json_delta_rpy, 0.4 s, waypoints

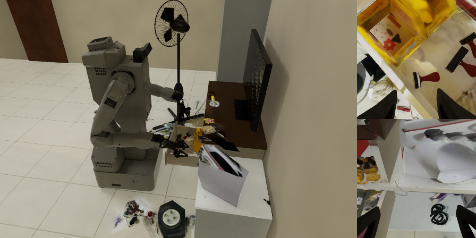R 448 -257 536, 94 -2 -35, -2 -100 1, 89. L 412 200 485, 41 -39 -82, -74 -66 -6, 45. Camera 520 -1475 1641, -9 82 -56, 99 11 0

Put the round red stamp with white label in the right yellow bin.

{"left": {"position": {"x": -5.3, "y": -20.6, "z": -15.6}, "rotation": {"roll": 11.6, "pitch": 9.2, "yaw": -21.4}, "grip": 0.51}}
